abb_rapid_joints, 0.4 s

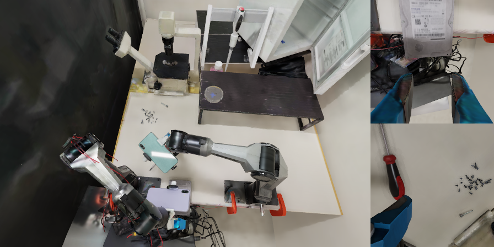R joints 77 104 -90 -16 66 80, 190 100 99, 34 20 -92, 59 72 37, 59. L joints -127 72 -53 13 66 5, -145 64 72, 1 -22 -98, -2 -97 22, 65. Camera -124 40 899, 46 1 -89, 5 -100 2
T_ROB_R: MoveAbsJ [77.0,103.8,-90.0,-16.2,65.5,80.0], vmax, fine, tool0;
T_ROB_R: g_MoveTo 58.7;
T_ROB_L: MoveAbsJ [-127.3,72.1,-53.3,13.0,65.9,5.1], vmax, fine, tool0;
T_ROB_L: g_MoveTo 64.5;

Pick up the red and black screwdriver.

T_ROB_R: MoveAbsJ [78.9,106.0,-91.5,-16.9,67.6,78.4], vmax, fine, tool0;
T_ROB_R: g_MoveTo 58.0;
T_ROB_L: g_MoveTo 63.9;
